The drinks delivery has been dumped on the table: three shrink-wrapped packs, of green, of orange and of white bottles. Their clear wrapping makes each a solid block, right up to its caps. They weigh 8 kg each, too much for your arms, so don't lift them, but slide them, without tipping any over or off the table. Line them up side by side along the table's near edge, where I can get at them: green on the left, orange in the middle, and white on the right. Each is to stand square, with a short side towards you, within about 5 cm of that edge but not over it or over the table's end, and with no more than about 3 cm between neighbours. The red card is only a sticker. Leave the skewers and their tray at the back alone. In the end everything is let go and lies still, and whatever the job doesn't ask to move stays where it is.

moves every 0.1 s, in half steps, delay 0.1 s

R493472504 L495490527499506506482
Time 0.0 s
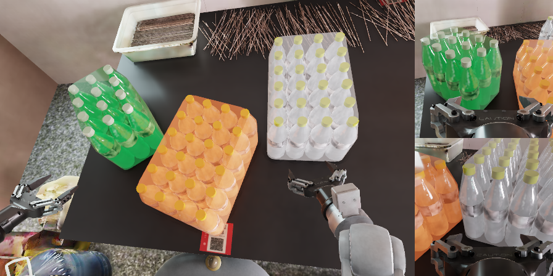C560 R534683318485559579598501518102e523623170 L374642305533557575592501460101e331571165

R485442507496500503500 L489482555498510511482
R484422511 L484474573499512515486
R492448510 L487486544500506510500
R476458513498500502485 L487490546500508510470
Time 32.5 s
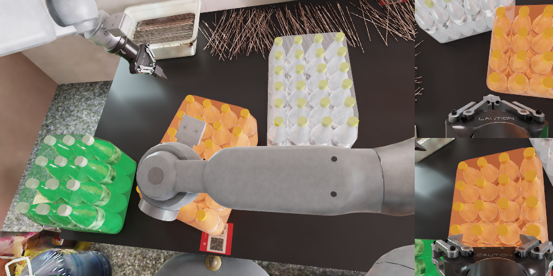C560 R456650316482587546587536466100e559573268 L439642379533594507467518408000e367532306

R581510524499514494500 L566520533513512502500
R551506518501510496500 L542508524510508498500
R550514516501510496500 L536516525508506498500
R563524518499510496500 L545530530510508500500
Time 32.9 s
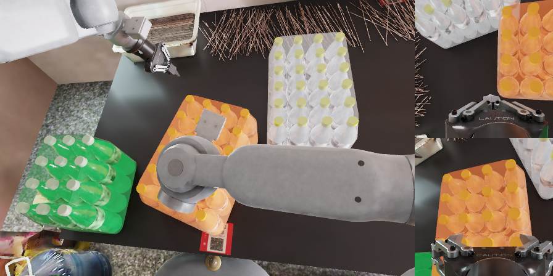C560 R467652319488587547586533461100e564571262 L448647383532594511460524411000e376537309

R576530521499514494500 L559540527511510502500
R554540515499510496500 L548544527510508500500e539554512
R530550508500506498500 L538550527510508500500e531560510
R523552503 L535550519506506499500
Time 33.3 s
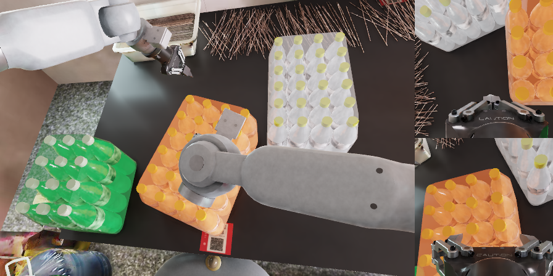C560 R477658322492587548584532456100e567571258 L456657388531594515454528416000e384545311

R517532503 L528520515
R511524502 L517516515
R507526503 L513522514504500499500
R508528500 L515530505
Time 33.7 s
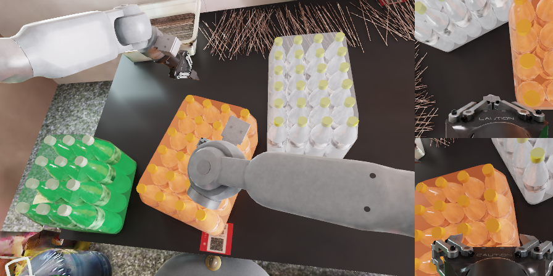C560 R478665322492588548584532455100e567574257 L460665390531594516452530417000e388553312

R509522502 L511522506e502532500
R509514502 L506510509504502497500e494526499
R507508503e499512496 L509506504
R507504503e499510496 L507504507
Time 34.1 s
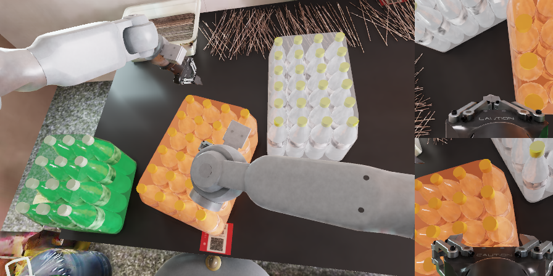C560 R478668322492588548584532455100e566575257 L460669390531594516451530418000e389558312

R507502503 L509508504
R509500504 L511508504
R509500504 L509506504
R507500503 L507508505
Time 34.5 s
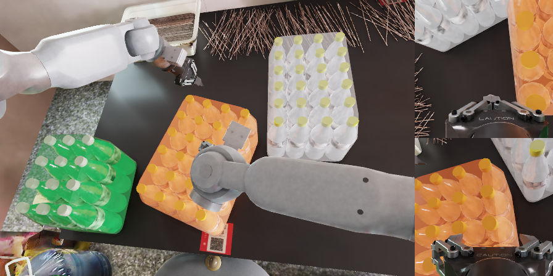C560 R478668322493588547584531455100e566576256 L461672391532593516451531418000e390560312

R505500503 L507504505e498516498
R503500504 L507500505e496514499
L509494502
L505492505
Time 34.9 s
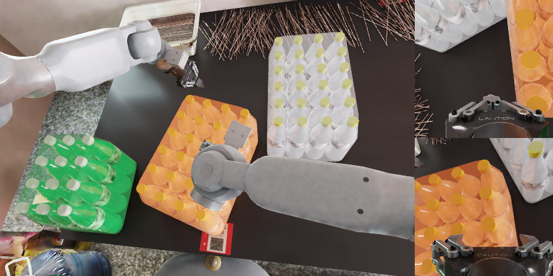C560 R479668322493588548583531455100e566576256 L461673391532593516451531418000e390562312

L505494503
L505494503
L505494503
L502496502
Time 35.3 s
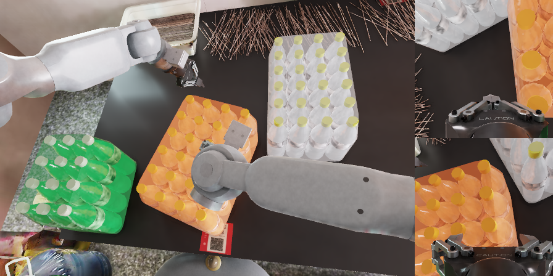C560 R479668322493588548583531455100e566576256 L461673391532593516451531418000e390562312

hold
hold
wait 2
R492502502
R483504506 L502502502
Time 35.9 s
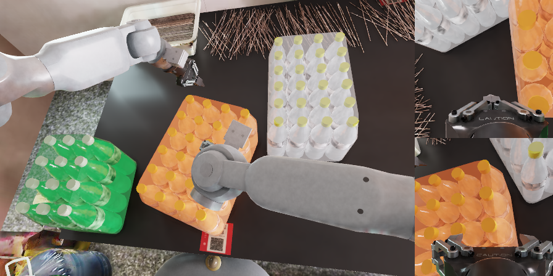C560 R479668322493588548584531455100e566576257 L462673391532593517452531418000e390562312

R475506507500498502500 L499510494
R477510507 L495516487498500502500
R475502507501496504500 L492520479
R471494510503494505500 L491518477
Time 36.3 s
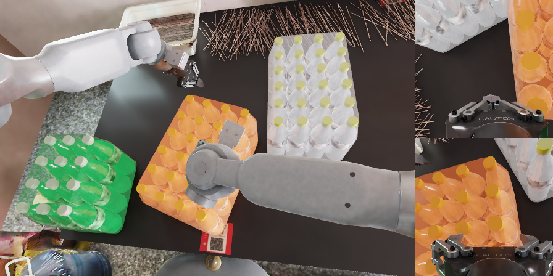C560 R475669324492588548584532456100e564578259 L462674390532593517451531418000e389562312

R473492510506496507500 L487524478496500503500
R468486513507494507500 L487528478493500506500
R462484512507492507500 L482524483493498506500
R454480514508492509500 L475526479493498504500e485516497
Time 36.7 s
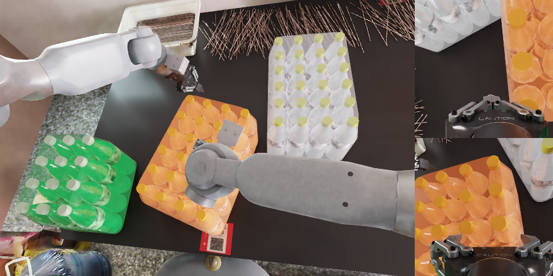C560 R474669324491587548584532456103e564578260 L460676388531594515451530418000e388563312

R448476513506490509500 L467526478495498503500e475512497
R443470510506488509500 L461524477495496503500
R438468509506488509500e486512513 L458526476493496506500
R437472511506488507500e483516516 L454526475493496506500
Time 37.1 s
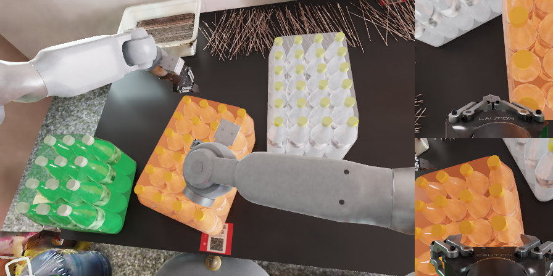C560 R472669324490587548585533459103e563579261 L456676388531594516454530416000e384563312

R431478514508488509500 L448524474495496503500
R426482517508486509500 L441522473495494503500
R425482513506486509500 L443526471493494504500
R426478509506486509500 L447528470493496504500
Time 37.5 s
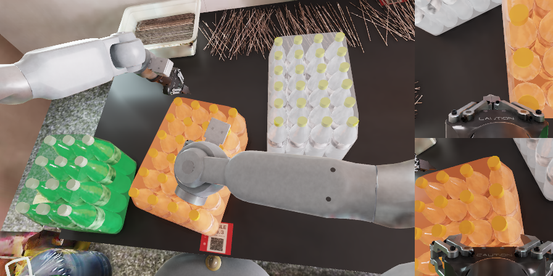C560 R466669325488587548587532463103e560581263 L447677388530594518458530414000e377562311

R426472505506484509500 L448528468493496504500
R425474503504484509500 L446524466493494504500
R426478505504484509500 L446524466495494503500
R428482507506486509500 L450524467494494501500
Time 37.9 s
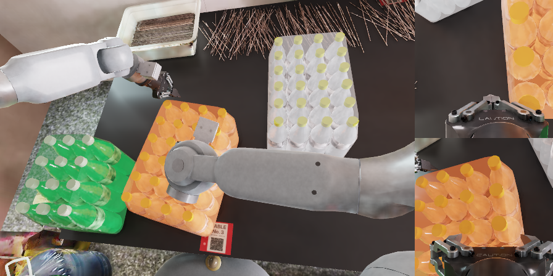C560 R460669325485587546589533468103e557582267 L436678387528594519463529412000e370561309

R427480505506486509500 L454524467494494501500
R429482504504486507500 L459526468494496501500
R437482501504488507500e478518513 L473528467493498504500
R441478500504490509500e483518508 L475528466493498504500e493496497
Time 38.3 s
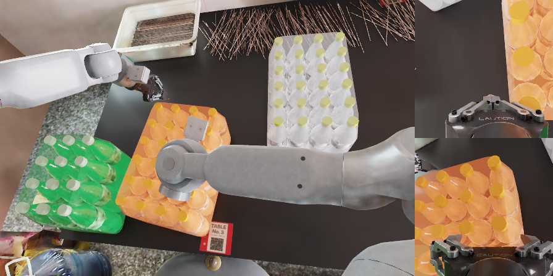C560 R454669326483587546591532472103e553583270 L428678387528594521468530410000e363559307

R440476498504490511500 L472528461493498504500
R438476496504488511500 L468528464493500504500
R444472497504490509500 L475526458491500504500e487498495
R444476497504490509500 L474526464491500504500
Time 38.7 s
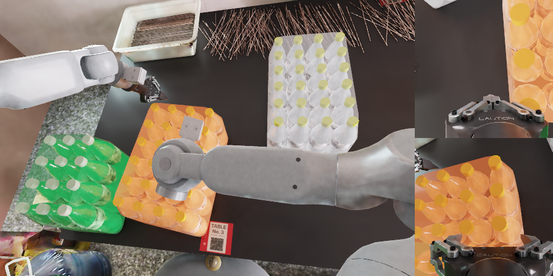C560 R452669326482587545591532474103e552585270 L425678386528594522469530410000e361558307

R449482500504492509500 L483528469493502504500
R451484502504492509500 L483526469494502501500
R449482500504490509500 L479524468492502502500
R441478500504490511500e486506511 L479528468493502504500
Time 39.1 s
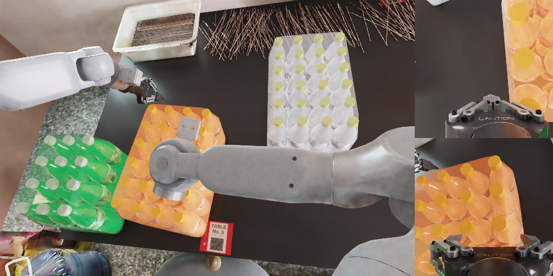C560 R450669326481587545591532475103e551585271 L423678385528593522470530410000e360557306

R447478499504492509500 L479530468493502504500
R453478498504492509500 L487530468493502504500
R454476495504492509500 L490528469493502504500
R454476495504492509500 L490528469493502504500
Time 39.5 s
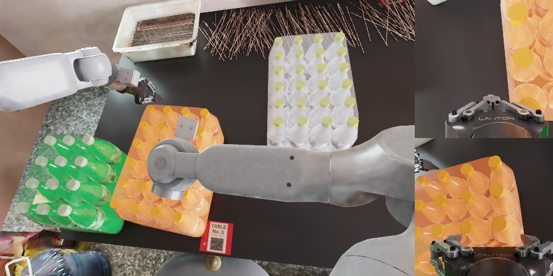C560 R449669326481587545592532476103e550585272 L422678385528593522470530410000e358557306

R454476495504492509500 L489526468493502504500
R454476497504492509500 L489524468493502504500
R454476497504492509500 L489524468493502504500
R456476497504494509500 L492524469493502504500
R456478497504494509500 L494526471493502504500
R457480499504494509500 L494526471493502504500
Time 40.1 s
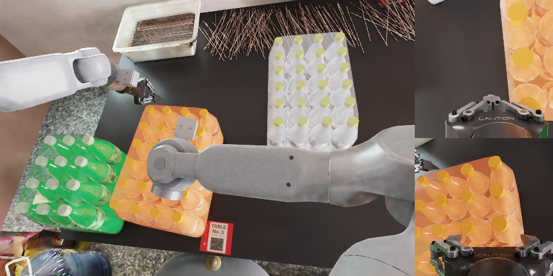C560 R449669326481587545592532476103e550585272 L421678385528594522470530410000e358557306

R457482499504492509500 L494526471493502504500
R457482499504492509500 L494524471493502504500
R457480499504494509500 L494524469493502504500
R461480498504496509500 L485508466491506506500
R465478499504498507500 L478494462491508506500
R463478497501496506500 L474500462491508504500
R458482496501492506500 L473514467494506501500
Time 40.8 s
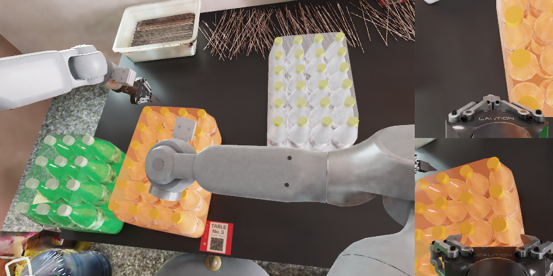C560 R448668325481587545591533476103e550586272 L419676384527594520467528410000e356555305

R450488496504490507500 L461526467494504501500
R442490494504488507500 L450526463493504504500
R431486492504486509500e477512515 L449526459491504506500
R431488490502486510500 L448528456491504506500
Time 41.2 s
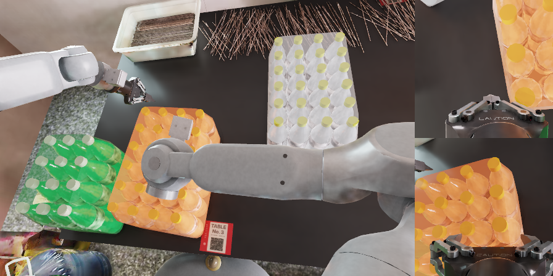C560 R446668326480587545592532478103e548586274 L414675383528594520465530411000e352553303

R436484487500486510500 L458526454493504504500
R442482487500486508500 L464526456492504502500
R446484487502488508500 L473526459492504502500
R449482490502490508500 L475526460493504504500
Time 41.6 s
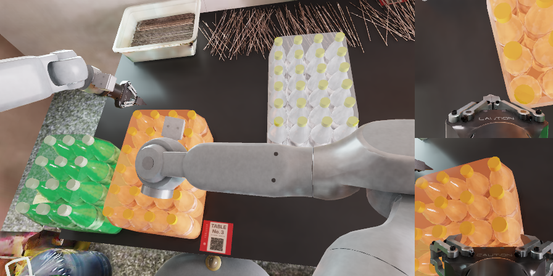C560 R441668325478588543593532483103e546587275 L406675381528594520464529412000e348552301

R451484488502492508500 L480524461493504504500
R451484490502492508500 L482524461491504504500
R453484489502490510500 L482524463492504502500
R453480489502490510500 L482524463492504502500
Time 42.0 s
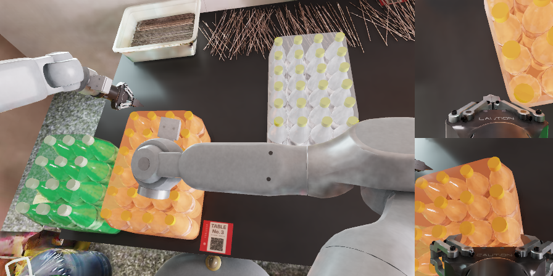C560 R439668324478588543594532484103e544587276 L404675380528594520463529412000e346552300

R453478491502492510500 L482524463493502504500
R453482489502492508500 L484524462491504504500
R455482491502492508500 L488524464490504502500
R457482490502492510500 L491524465492502502500
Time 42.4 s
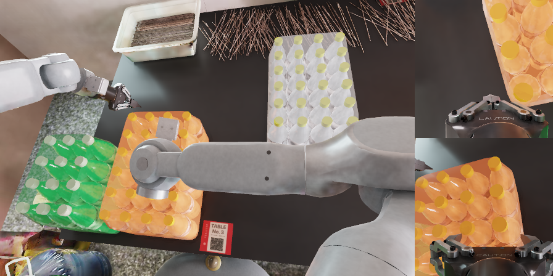C560 R438668324477588542594532485103e544587277 L402675379528594519462529412000e345552299

R460480492502492510500 L491528467493502504500
R460478492502494510500 L491528467493502504500
R462478494502494510500 L491526467493502504500
R462478494502494510500 L493526467491502504500
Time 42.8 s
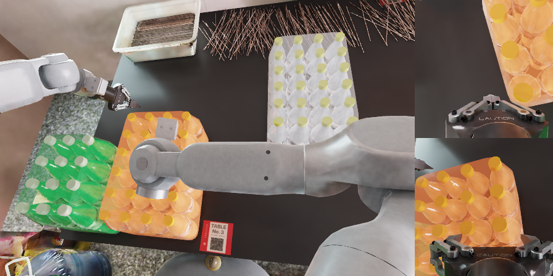C560 R438668324477588542594532486103e544587277 L402675379529594519462530412000e344552298

R460480492502494510500e492510502 L493524467491502504500
R460480492502494510500e492510502 L493524467493502504500
R462480494502494510500 L493524467493502504500
R462478494502494510500 L495524466492502502500
R462478494502494510500 L496524468492502502500
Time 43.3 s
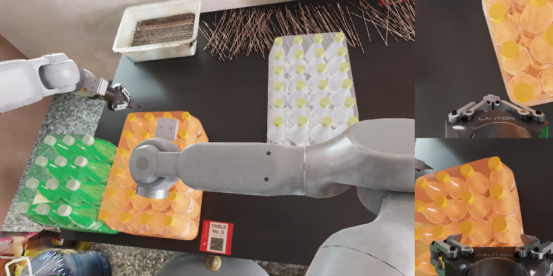C560 R438668324477588542594532486103e544588276 L401675379528594519462529412000e345551299

R462480494502494510500 L496524468492502502500
R462482494502494508500 L496524468492502502500
R462482494504494507500 L496524468492502502500
R480482494501496506500 L497514484494502501500
R498484492501496504500 L498504500496502501500
R515486493500498502500 L497496515498500502500
R530494498500502498500 L498488529502498502500
R544486505500502492500 L501458524502496500500
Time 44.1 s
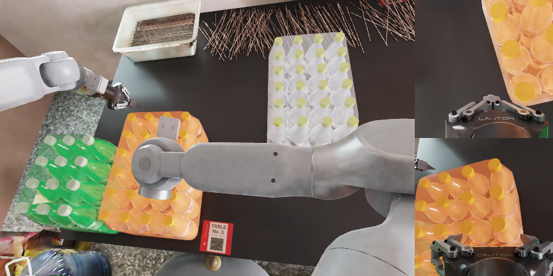C560 R440666323476587542594533487102e546586275 L401674380528594518462528412000e345551299

R549472510504500489500 L504434511500496498500
R550464514508498488500e523476491 L507422505499496496500
R530478508505498493500 L504458497
R533488510504498491500 L508460498495492495521
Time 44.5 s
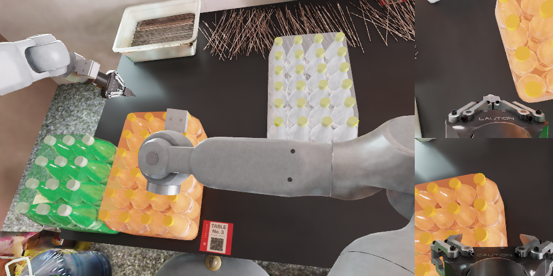C560 R450662326483588545596526487101e551582273 L402662383529594519464529411000e344546298

R552492516507498486500 L514446497490486492521
R565492517509498484500 L518428507494486489517
R566496515507498482500 L519444504491484487534
R567496517507498482500 L518462500489482486530
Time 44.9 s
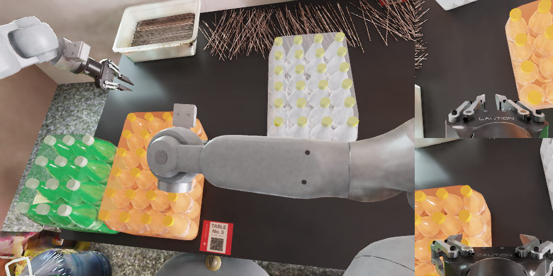C560 R463660330492587549598515490101e555578271 L406650383534593516476525406029e343542296

R563496518507498484500 L517466505489482488521
R564500515507498484500 L516472507489480488534
R567502517509496482500 L518478509489480486530
R564502515507498484500 L518486507491482487520
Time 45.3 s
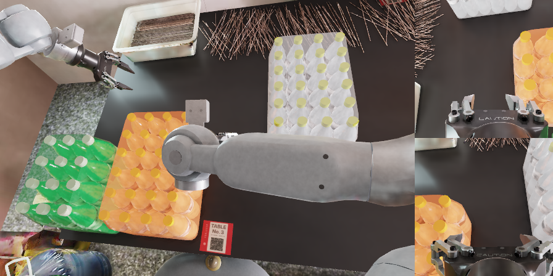C560 R477659335502584555600503492101e559574267 L411643383541590514492520402074e342543296

R562502514507498484500 L516494507491482487528
R567500517509498482500 L519496504489480486524
R564504515507498484500 L515500505489480488517
R567504517507498484500 L516498507489482488505
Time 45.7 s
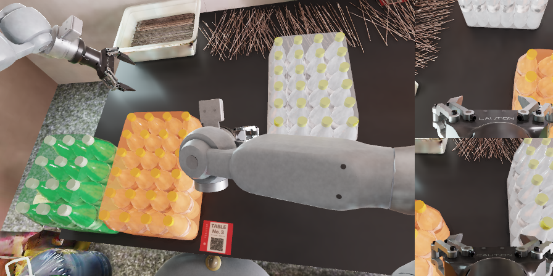C560 R489659338509580559600494493101e563572264 L414642384547587514505513401099e342545296

R569504518507498482500 L518500507489482486500
R564504515507498484500 L518502507489482488500
R563506518507498484500 L520502506489480488500
R569510516507498482500 L522500506489480486500
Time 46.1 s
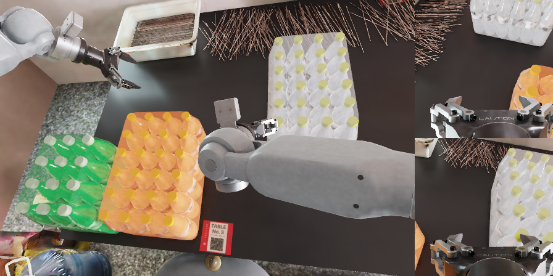C560 R503659343518575564598482494101e566570260 L419642385553584514519505402101e342548297

R560510516505500485500 L517502505491482487500
R558514513505500487500 L518502507489478484500
R552514516505498487500 L524502505486476482500
R538516506502500491500 L515504503490484490500
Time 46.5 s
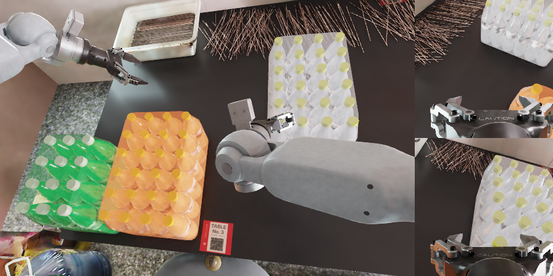C560 R515660347525569568596472493101e568569257 L424641386560578516533494406101e342551297

R525522503501500494500e504514489 L515500505489484488500
R523526503501498496500e502518489 L522500508489478484500
R518522500501500496500 L513506503492484489500
R508510498 L516502499492486489500
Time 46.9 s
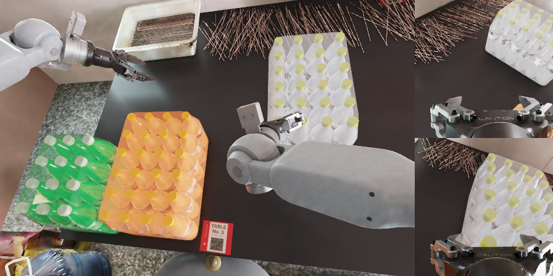C560 R521663349528566570594467493101e568571255 L428641388565574519544484412101e341554296

R497506496 L521500502489482486500e502500502
R498504498 L518504500489484488500e502498502
R498504498 L508506500495492495500
R498502498 L512504498495494495500
